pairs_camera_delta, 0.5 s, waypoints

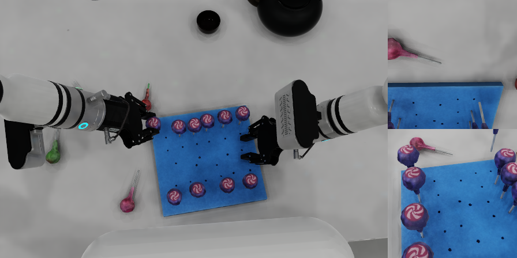R 102 35 781, -59 25 77, 1 -95 32, 31. L -75 -8 710, 53 11 84, -22 -94 26, 22. Camera 774, 0 -33 -94

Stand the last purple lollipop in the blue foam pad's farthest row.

R: position x=+3 y=+3 z=+2 rotation rx=-0.3 ry=+0.5 rz=-0.3 grip=-1 | L: position x=+18 y=+8 z=+19 rotation rx=-1.8 ry=+1.7 rz=-1.6 grip=-10
